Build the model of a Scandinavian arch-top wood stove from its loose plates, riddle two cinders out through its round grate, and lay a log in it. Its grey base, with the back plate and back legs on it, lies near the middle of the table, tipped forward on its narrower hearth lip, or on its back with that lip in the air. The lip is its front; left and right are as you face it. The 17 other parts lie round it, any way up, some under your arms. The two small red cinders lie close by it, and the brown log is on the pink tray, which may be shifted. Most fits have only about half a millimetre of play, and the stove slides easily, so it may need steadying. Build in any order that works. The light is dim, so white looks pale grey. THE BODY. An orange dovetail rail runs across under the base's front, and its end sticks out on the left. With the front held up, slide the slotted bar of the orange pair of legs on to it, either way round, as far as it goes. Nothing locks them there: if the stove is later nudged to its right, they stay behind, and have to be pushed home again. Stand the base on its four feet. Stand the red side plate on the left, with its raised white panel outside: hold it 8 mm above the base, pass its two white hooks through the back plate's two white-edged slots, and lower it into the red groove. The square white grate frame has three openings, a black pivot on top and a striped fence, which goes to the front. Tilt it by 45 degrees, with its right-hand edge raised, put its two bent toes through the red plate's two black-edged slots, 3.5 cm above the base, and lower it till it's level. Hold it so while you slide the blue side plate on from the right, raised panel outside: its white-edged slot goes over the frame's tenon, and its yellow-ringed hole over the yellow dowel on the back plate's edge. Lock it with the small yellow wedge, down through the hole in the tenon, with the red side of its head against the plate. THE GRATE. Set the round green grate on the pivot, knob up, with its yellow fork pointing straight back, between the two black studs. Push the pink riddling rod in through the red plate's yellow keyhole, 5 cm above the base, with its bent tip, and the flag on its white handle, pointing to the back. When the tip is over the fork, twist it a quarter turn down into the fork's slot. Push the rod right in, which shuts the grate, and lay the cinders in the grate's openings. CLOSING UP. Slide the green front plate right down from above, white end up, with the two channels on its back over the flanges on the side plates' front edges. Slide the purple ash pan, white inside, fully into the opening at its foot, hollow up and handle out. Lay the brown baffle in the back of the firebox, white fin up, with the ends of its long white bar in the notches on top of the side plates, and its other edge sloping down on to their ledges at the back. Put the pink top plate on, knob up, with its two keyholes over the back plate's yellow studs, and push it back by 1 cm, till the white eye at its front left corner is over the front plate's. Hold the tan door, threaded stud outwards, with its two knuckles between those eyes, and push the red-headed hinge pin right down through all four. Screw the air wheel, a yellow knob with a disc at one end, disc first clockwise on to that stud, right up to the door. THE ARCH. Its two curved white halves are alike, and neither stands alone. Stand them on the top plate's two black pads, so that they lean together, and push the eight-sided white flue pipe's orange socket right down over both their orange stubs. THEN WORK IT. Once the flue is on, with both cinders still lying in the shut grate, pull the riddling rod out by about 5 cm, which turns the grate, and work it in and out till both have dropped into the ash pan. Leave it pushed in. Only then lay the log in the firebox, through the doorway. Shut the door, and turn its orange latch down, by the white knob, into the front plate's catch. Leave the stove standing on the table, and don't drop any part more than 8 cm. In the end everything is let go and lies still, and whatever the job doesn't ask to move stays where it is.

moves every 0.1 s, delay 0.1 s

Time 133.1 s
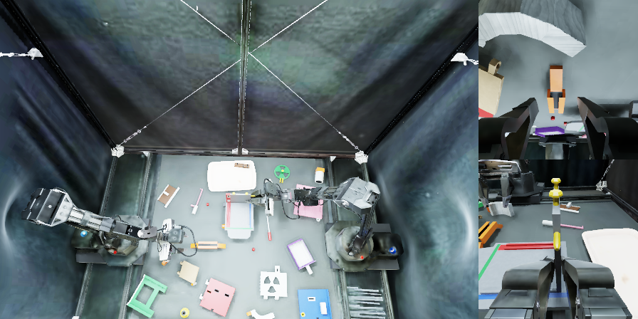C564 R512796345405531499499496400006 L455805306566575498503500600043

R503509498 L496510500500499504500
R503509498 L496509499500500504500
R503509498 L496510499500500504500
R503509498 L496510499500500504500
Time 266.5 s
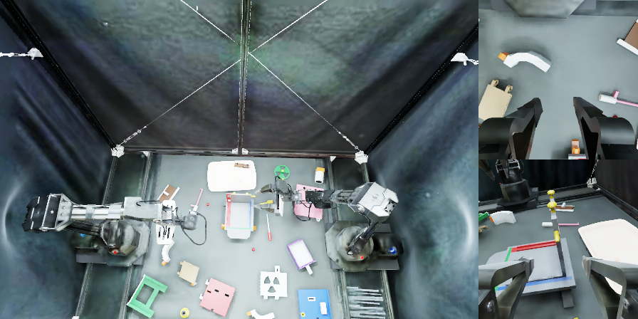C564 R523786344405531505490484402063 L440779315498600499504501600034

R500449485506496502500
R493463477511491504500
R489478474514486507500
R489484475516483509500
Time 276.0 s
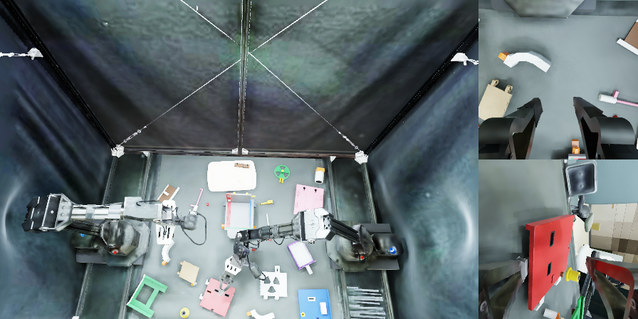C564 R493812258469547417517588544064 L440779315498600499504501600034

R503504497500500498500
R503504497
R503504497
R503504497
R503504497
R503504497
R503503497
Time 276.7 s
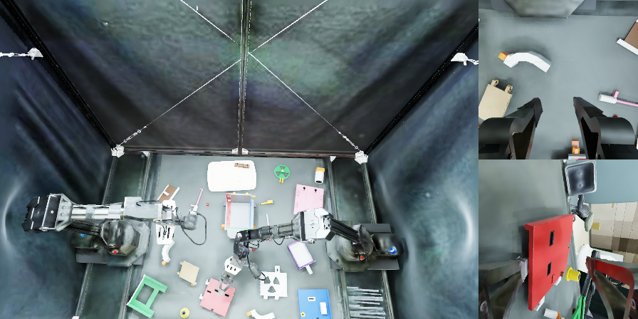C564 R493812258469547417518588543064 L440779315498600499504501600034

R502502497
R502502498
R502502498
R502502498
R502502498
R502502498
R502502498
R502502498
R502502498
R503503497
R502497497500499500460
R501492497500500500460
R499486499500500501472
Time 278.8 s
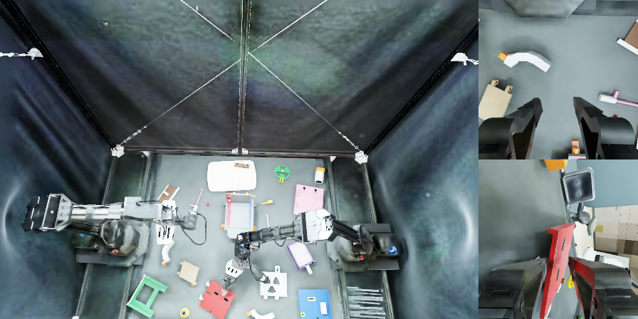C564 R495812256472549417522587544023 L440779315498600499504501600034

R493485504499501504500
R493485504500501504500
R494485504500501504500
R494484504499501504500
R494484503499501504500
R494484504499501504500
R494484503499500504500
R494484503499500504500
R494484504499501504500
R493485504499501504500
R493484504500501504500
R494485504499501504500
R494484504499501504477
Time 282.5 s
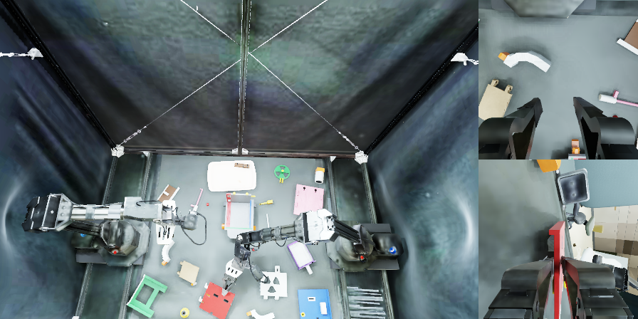C564 R495808255473549417522587544006 L440779315498600499504501600034

R494438514498502504495
R495430521496503503495
R494444522490509500495
R492461521486514497495
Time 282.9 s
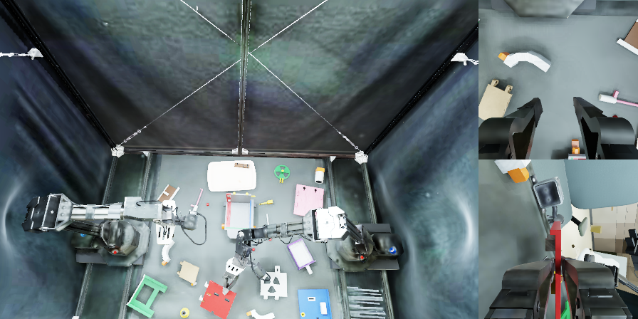C564 R496795256473547416525588541006 L440779315498600499504501600034

R493475517482517493495
R495478515480517492495
R495478515480517492495
R494478518480518492495
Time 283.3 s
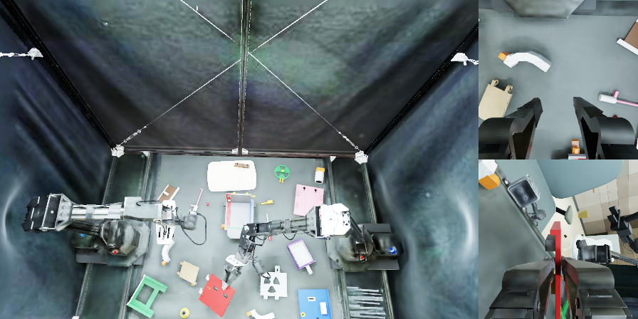C564 R496791259461533414543589515006 L440779315498600499504501600034

R494477518480519493495
R494479518480519493495
R494479519480519493495
R494480520480519493495
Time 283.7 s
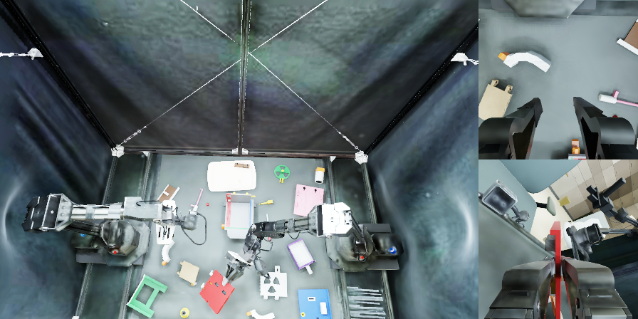C564 R496789261448521417555582485006 L440779315498600499504501600034

R494480521481519494495
R495480521481520495495
R496480520481520495495
R497481519481520495495
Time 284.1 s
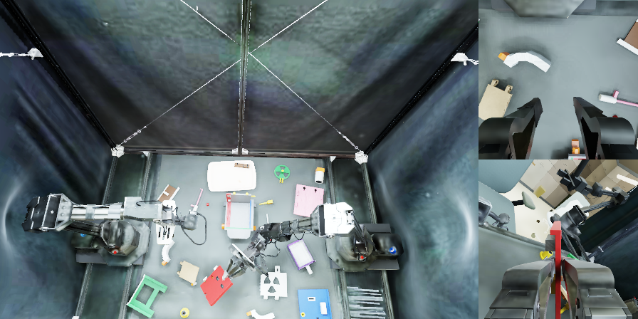C564 R495787265434512426558570459006 L440779315498600499504501600034

R497481518481519496495
R498482519481519496495
R498482521481520497495
R498482521481521498495
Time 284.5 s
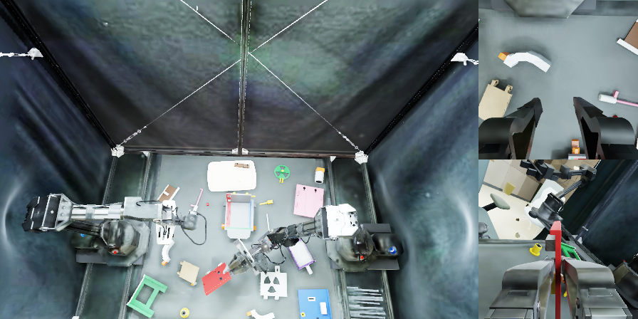C564 R494786270418505444551550430006 L440779315498600499504501600034

R499482521481521499495
R499483522482521499495
R499483523482521500495
R499483524482522501495
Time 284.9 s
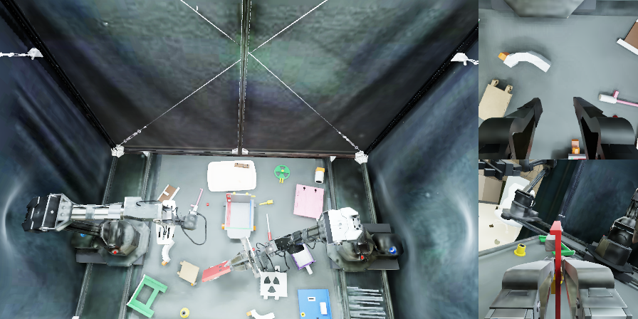C564 R494785275407501462536533413006 L440779315498600499504501600034

R500483525483522502495
R501484523483522502495
R501483524483522503495
R501484524483523504495
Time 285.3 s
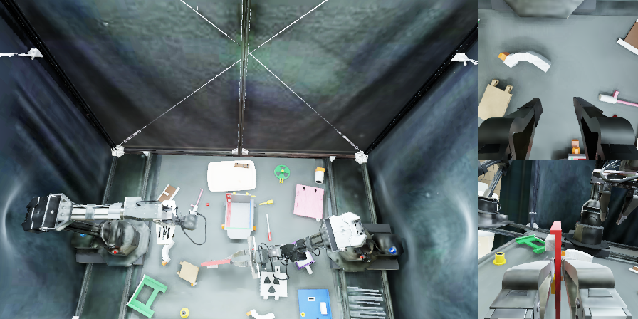C564 R494783282400498490510510401006 L440779315498600499504501600034

R501483525483523505495
R502484524483523506495
R500483523484523507495
R499483522484522508495
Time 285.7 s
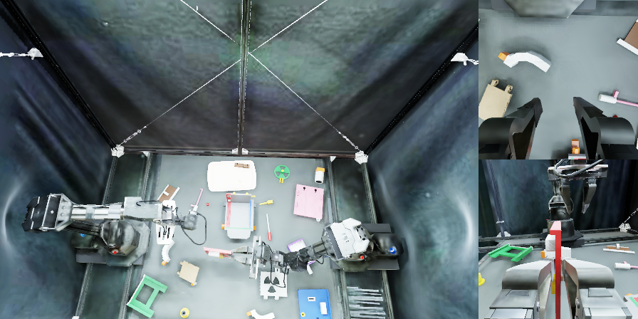C564 R495782289401497514486492401006 L440779315498600499504501600034

R500487522484522508495
R500490522484522507495
R500491520484522508495
R500491519484521508495
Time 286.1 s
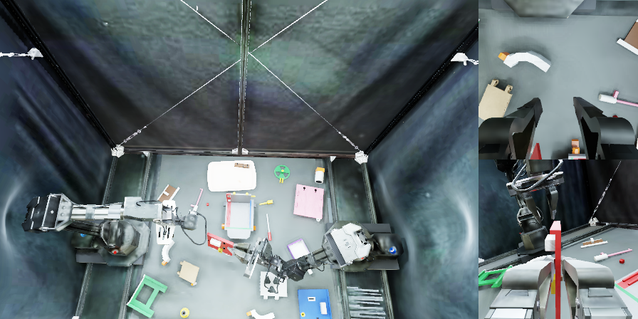C564 R495780297410497543460469414006 L440779315498600499504501600034

R500491518484521508495
R500491517484521508495
R500492515486518508495
R500492512488515507495
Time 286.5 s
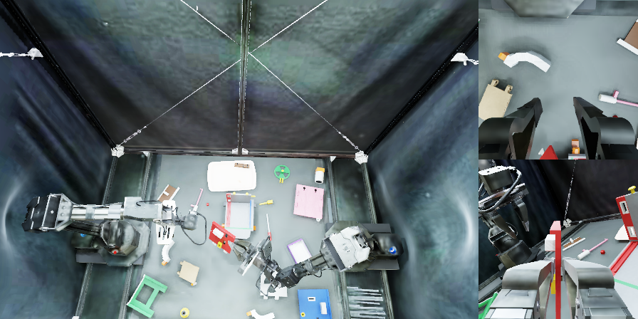C564 R496779303423501563445449434006 L440779315498600499504501600034

R499492511491512506495
R499493509493510505495
R498492507495508504495
R498491506496506504495
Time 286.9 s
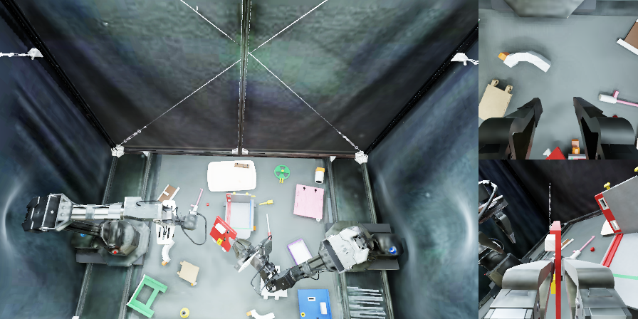C564 R497779306431506572440440447006 L440779315498600499504501600034

R497491504498504503495
R496491503500502502495
R496491503
R497492503
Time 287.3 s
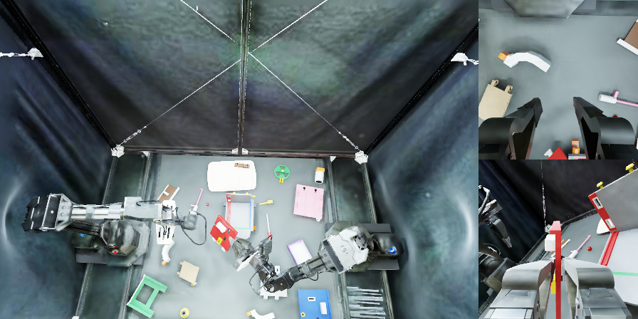C564 R497779306433507574439438450006 L440779315498600499504501600034

R497491503
R497492503
R497491502
R497491503
R496491502
R497491503
R497491503
R497491502
R497491503
R497492502 L502500500500497497500
R497492502 L504500500500494495500
R497492502 L507500499500490491500
R497491503 L508500500500486489500
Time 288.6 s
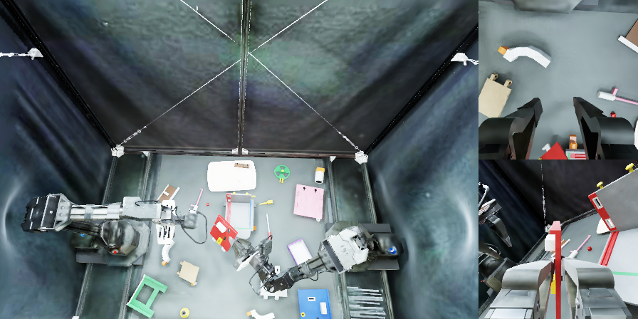C564 R497779306433507574439438450006 L442779315503600499499501600034

R497491503 L510501500499483487500
R497492503 L511501500498481485500
R497493503 L512500500497479484500
R497493502 L513500500496479484500
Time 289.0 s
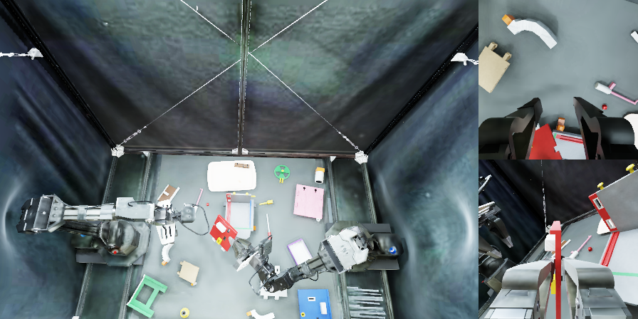C564 R497779306433506574439438450006 L446779314522597500474506596034

R498494503 L514500500495479485500
R498494503 L513500501495480485500
R498494503 L514500501494480485500
R498493503 L514500501493480485500
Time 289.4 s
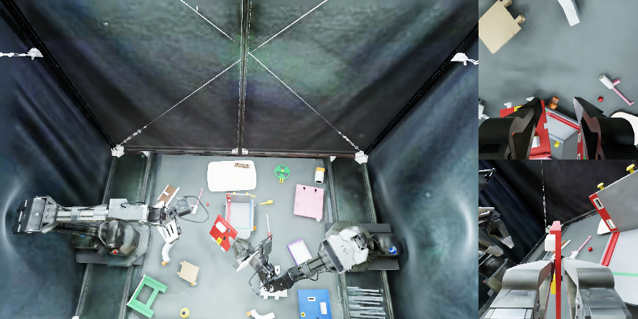C564 R497779306433506574439438451006 L450778314538592501454518587034

R498494503 L514500501491480486500
R498494503 L514500501490481486500
R498494502 L514501501490481486500
R498495503 L515500501489481486500
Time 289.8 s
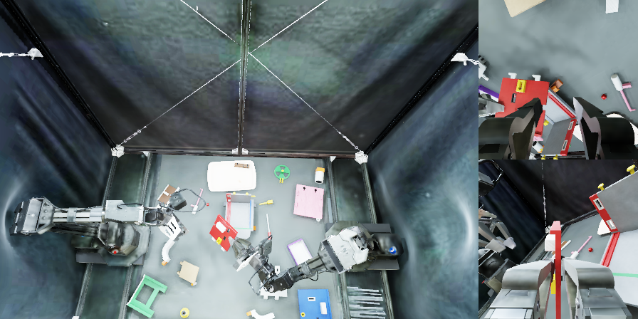C564 R497779306433506574439438450006 L456778313556583503437540567034

R498494502 L514500501488482487500
R498495503 L514500500487483487500
R498495503 L514501501486482488494
R498495503 L514501501486482488494
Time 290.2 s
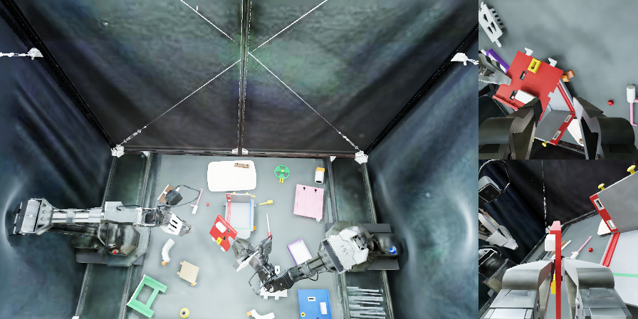C564 R497779306433506574439438450006 L462777312566575504432558545033

R498495503 L515501501485484488500
R498495503 L515501500485485488500
R498495502 L515502500483485489500
R499496503 L515502500483485490500
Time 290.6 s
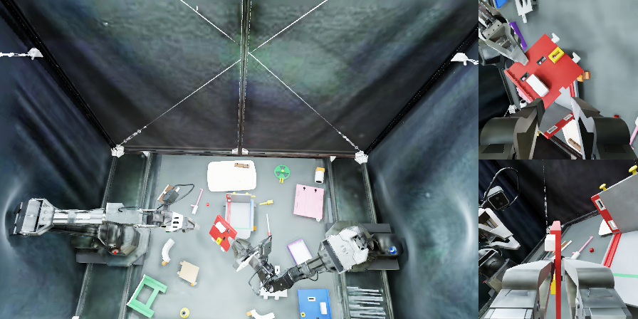C564 R496778306433506574440438450006 L468776312577564505436575516029

R500497503 L515502500482486490500
R500497503 L515503500483487490500
R500497502 L515503500482488490500
R500497502 L515502500481488491500
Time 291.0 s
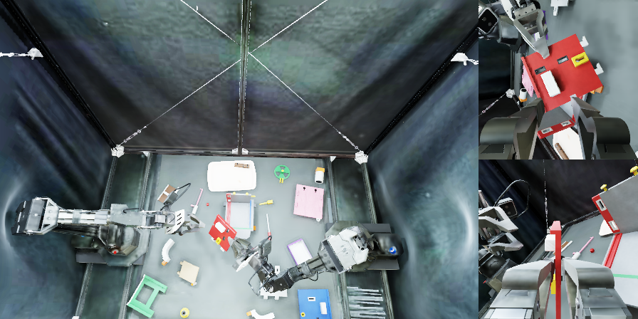C564 R496778306433505574440438449006 L475775311585553506449584482029

R500497502 L512502501483490492500
R500497503 L510503501485491493500
R500497502 L507503501488493495500
R500498501 L506503500490495496500
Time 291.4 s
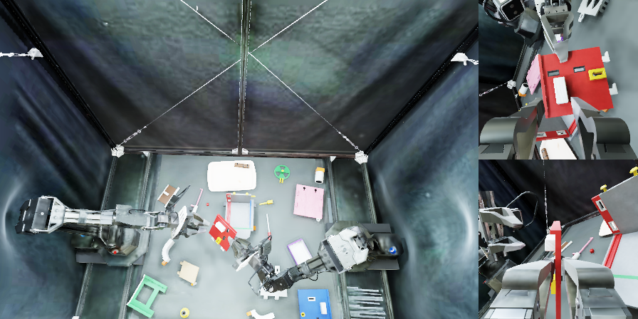C564 R496778306433505574439438450006 L479774311588546506459583462029

L504503500492496497500
L503504499495498498500
L501505499
R500498501 L499505499
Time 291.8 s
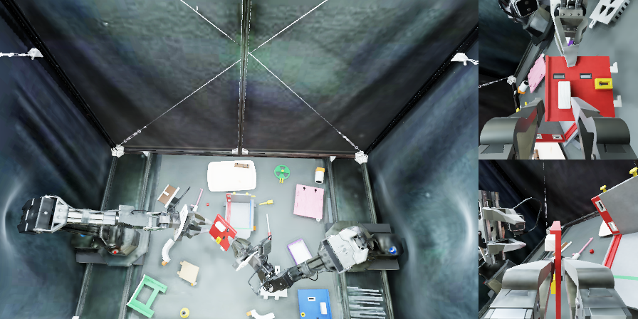C564 R496778306433505574439438450006 L481773310590543507465580452029

L498504500
L498505500
L498506500
L499504501
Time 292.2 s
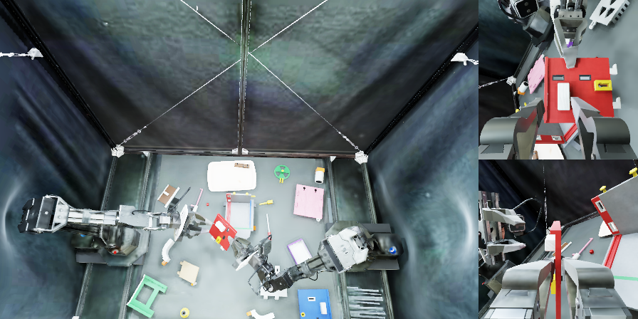C564 R496778307433505574439438450006 L481773310590543506465580452029

L499504501
L498504501
L498504500
L498504500
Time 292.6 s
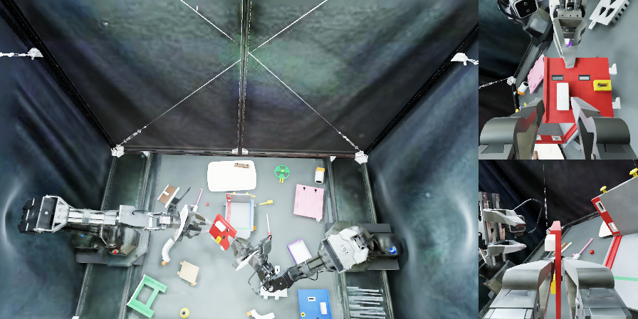C564 R496778307433505574439438450006 L481773310590543506465580452029

L498504500
L499504500
L499504500
L498504500
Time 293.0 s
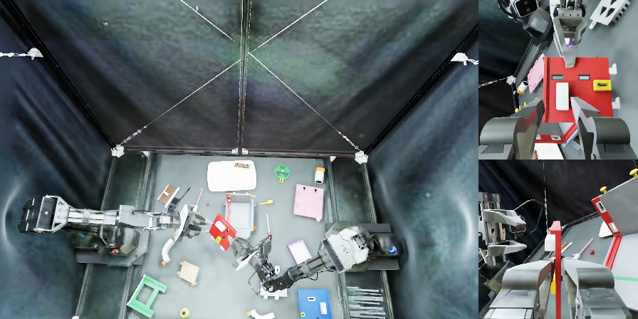C564 R496777307433505574440438450006 L481773310590543506465580451029

L498504500
L499504500
L499504500
L498504500
L498504500
L498504500
L499504500
L498505500
L499503500
L499503501
L499503500
L499503500
L499502500
hold
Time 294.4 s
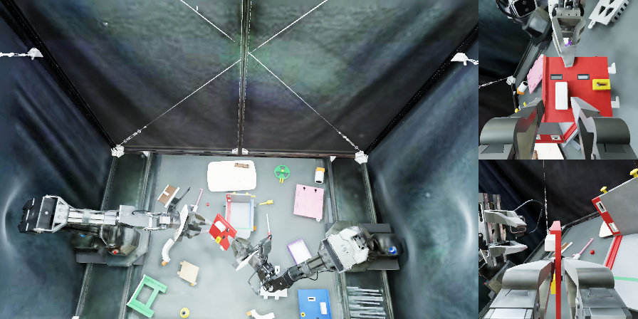C564 R496777307433505574440438450006 L481774310590543506465580452029

L499502500
L499503500
L499503500
L499503500
L499502500
hold
L499503500
hold
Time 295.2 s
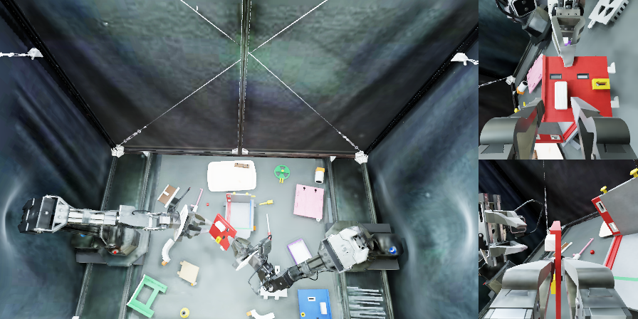C564 R496777307433505574440438450006 L481774310590543506465580452029

hold
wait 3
L509502500
L518504499500500498500
L517500498
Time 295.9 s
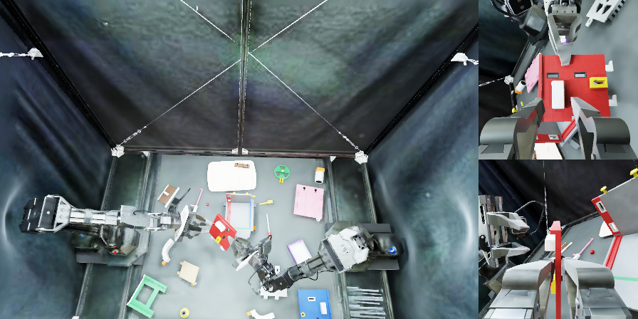C564 R496777307433505574440438450006 L482776311589544506464580453029

L516496498499500497500
L515498497
L516498497
L516498497
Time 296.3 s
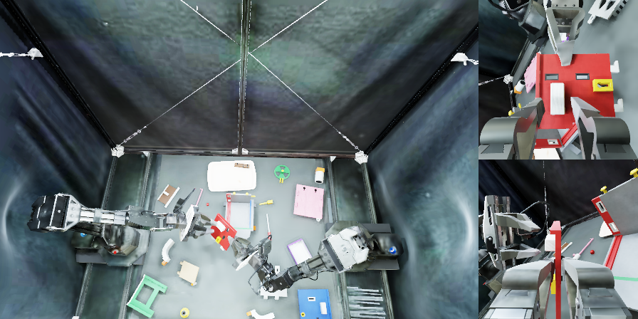C564 R496777307433505574440438450006 L487779311589544507464580452029

L512496497
L511495497
L511495496
L512495497
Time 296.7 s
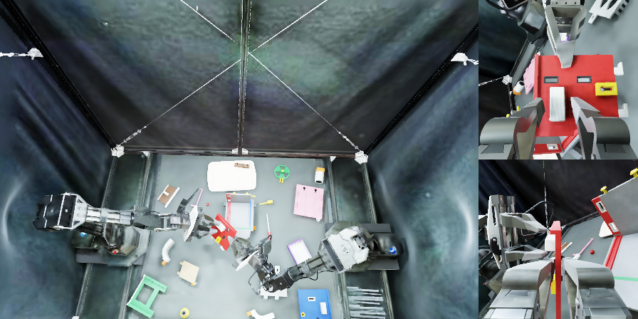C564 R496777307433505574440438450006 L489780312589544507464580452029

L509494497
L507493496499501497500
L504494498499500498500
L501496499
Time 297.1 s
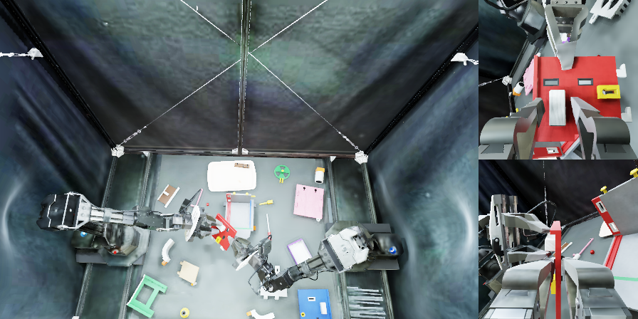C564 R496777307433505574440438450006 L491781312590544507464580452029

L501497499
L501497499
L500498499
L500498499
